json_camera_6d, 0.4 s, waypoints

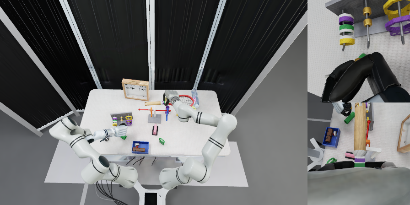R 72 1 1136, -58 53 62, -10 -80 59, 19, tips -15 99 106, -32 118 133, -29 87 77, -41 86 60, -60 81 54. L -266 198 1269, -41 10 91, 90 20 38, 15, tips 15 96 107, 40 110 135, 36 84 80, 49 85 63, 64 81 53. Camera 1255, -1 -56 -83
{"right": {"position": [0.072, 0.001, 1.136], "rotation": [-0.811, -0.278, -0.515, -0.098, -0.803, 0.588], "gripper": 0.019, "thumb": [-0.015, 0.099, 0.106], "index": [-0.032, 0.118, 0.133], "middle": [-0.029, 0.087, 0.077], "ring": [-0.041, 0.086, 0.060], "little": [-0.060, 0.081, 0.054]}, "left": {"position": [-0.266, 0.198, 1.269], "rotation": [0.144, -0.974, 0.177, 0.901, 0.204, 0.384], "gripper": 0.015, "thumb": [0.015, 0.096, 0.107], "index": [0.040, 0.110, 0.135], "middle": [0.036, 0.084, 0.080], "ring": [0.049, 0.085, 0.063], "little": [0.064, 0.081, 0.053]}}

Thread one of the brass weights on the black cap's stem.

{"right": {"position": [0.072, 0.002, 1.136], "rotation": [-0.810, -0.278, -0.515, -0.099, -0.803, 0.588], "gripper": 0.000, "thumb": [-0.015, 0.099, 0.106], "index": [-0.032, 0.117, 0.133], "middle": [-0.029, 0.087, 0.077], "ring": [-0.041, 0.086, 0.060], "little": [-0.060, 0.081, 0.054]}, "left": {"position": [-0.283, 0.203, 1.264], "rotation": [-0.134, -0.959, 0.249, 0.927, -0.032, 0.373], "gripper": 0.000, "thumb": [0.015, 0.096, 0.107], "index": [0.040, 0.110, 0.135], "middle": [0.036, 0.084, 0.080], "ring": [0.049, 0.085, 0.063], "little": [0.064, 0.081, 0.053]}}
